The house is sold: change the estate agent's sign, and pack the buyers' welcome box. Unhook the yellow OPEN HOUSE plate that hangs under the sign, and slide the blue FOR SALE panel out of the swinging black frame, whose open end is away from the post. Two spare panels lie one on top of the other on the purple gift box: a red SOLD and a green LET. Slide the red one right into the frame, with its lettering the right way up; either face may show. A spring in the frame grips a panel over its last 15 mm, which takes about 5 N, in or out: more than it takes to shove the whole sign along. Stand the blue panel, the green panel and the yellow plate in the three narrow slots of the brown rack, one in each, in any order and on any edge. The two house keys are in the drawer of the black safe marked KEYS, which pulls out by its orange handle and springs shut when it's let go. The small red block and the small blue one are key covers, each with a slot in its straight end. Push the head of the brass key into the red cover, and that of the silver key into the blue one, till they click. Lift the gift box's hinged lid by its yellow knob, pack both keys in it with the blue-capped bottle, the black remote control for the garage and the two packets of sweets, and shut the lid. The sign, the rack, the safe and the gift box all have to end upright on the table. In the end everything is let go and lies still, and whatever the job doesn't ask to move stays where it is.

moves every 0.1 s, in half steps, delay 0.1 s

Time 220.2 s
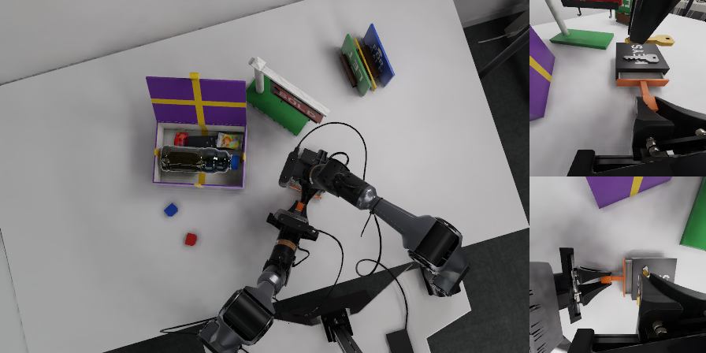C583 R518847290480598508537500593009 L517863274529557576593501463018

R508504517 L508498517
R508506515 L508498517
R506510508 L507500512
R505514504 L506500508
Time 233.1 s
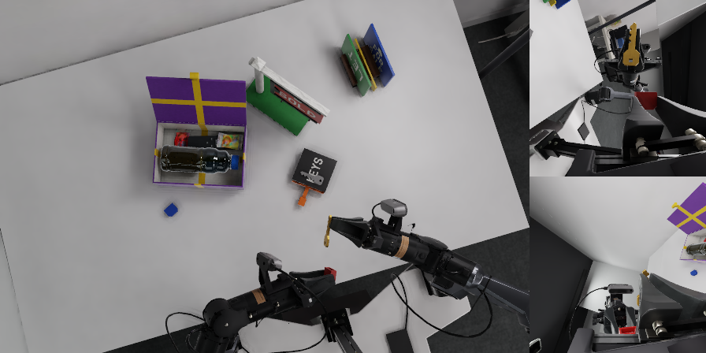C583 R527770259407477528483596522009 L527770233592524531530406483031

R518468487499494516491 L508480509505506497490
R518470488498494516491 L508480509503504497490
R516472486500494515491 L506480508
R516470486500496515491 L506480508
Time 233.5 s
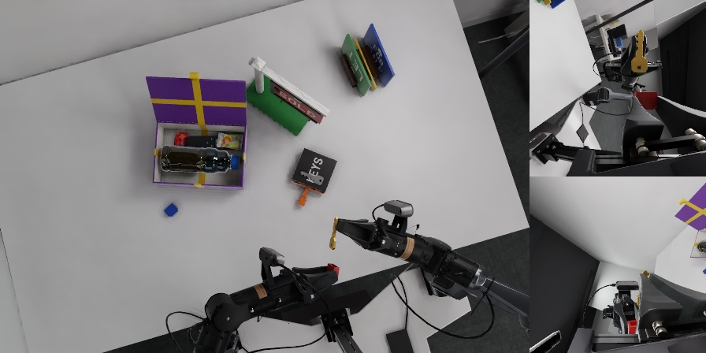C583 R529768258408472527477596518009 L528770235592524531530406482031

R515474485502496513491 L505482505503504497490
R510478486504496509491 L506482502503504497490
R507482490504496507491 L505482497503506497490
R505484491502496507491 L505482495503504497490
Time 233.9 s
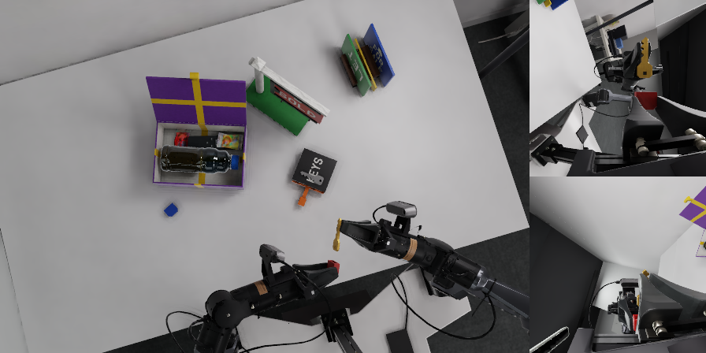C583 R530766258409470527474595518009 L528769236592523531530406482031

R505484491502498507491 L504482495503504497490
R505484491505498505491 L504484495
R503488490505498504491 L503488497
R502490494 L503492497
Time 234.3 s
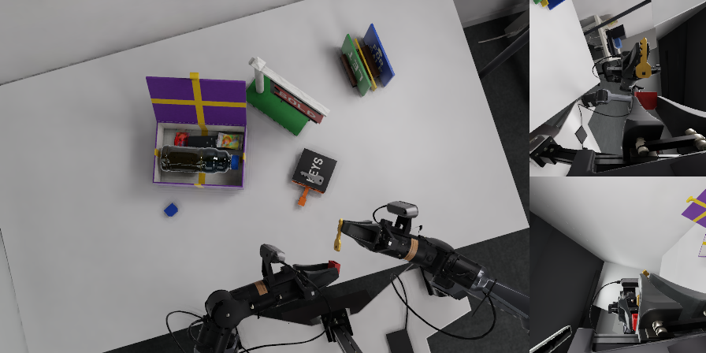C583 R531765257409468527472594519009 L528768236593522530528406481031

R502494494 L502496499
R501498498
R499498498
hold
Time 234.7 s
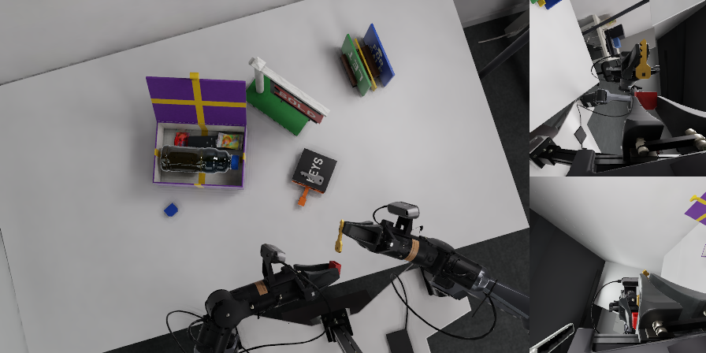C583 R531764257409467526471594519009 L528767236593522530528406480031

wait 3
L503502505
L506502510
L508502515
L507500512
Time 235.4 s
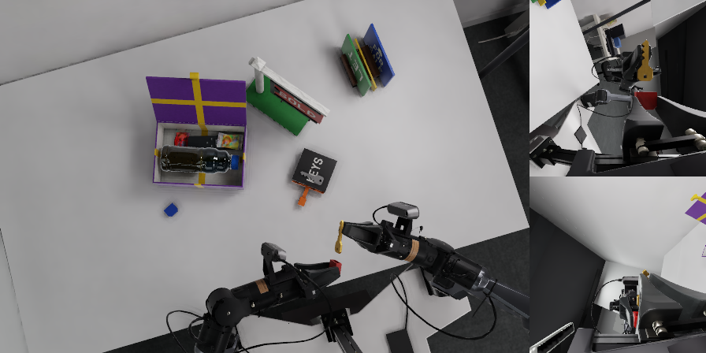C583 R531764257409467526471594519009 L529768237593522529528406481031

L504496514
L501496517
L500494515
L499496512
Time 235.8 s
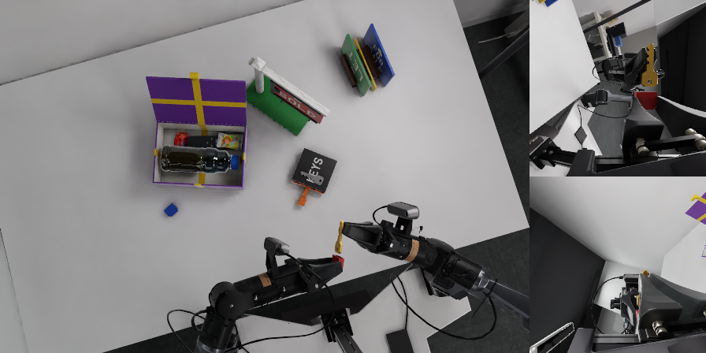C583 R531764257409467526471594519009 L530768239593523528529406482031

L500498508
L498498506
L499498504
L497496503
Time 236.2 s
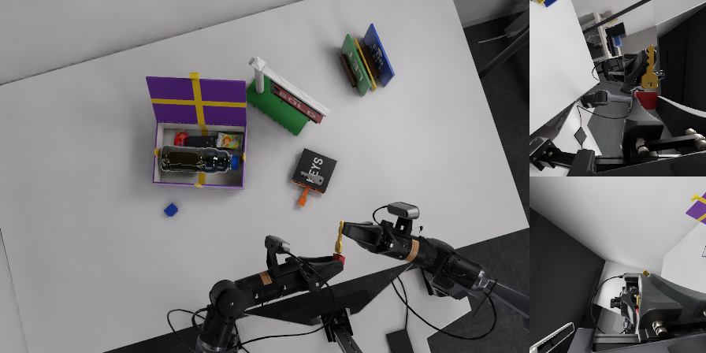C583 R531764257409467526471594519009 L530768239593523528528406481031

L497498503
L499498504
L499498504
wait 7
L498498499
L494494498
L496496499
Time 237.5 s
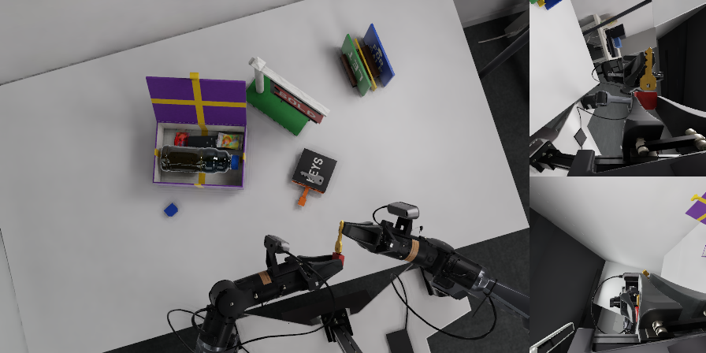C583 R531764257409467526471594519009 L530768240593522530528406481031

L499498496
L500502492
L500502492
L500502492
L503502490
L502502492
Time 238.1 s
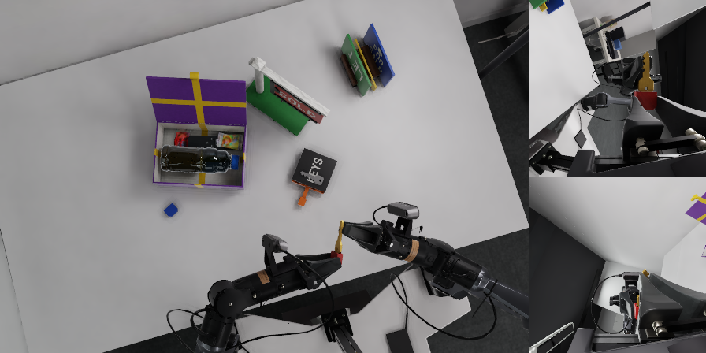C583 R531764257409467526471594519009 L529767241593522530529406481031

L502500494
hold
hold
hold
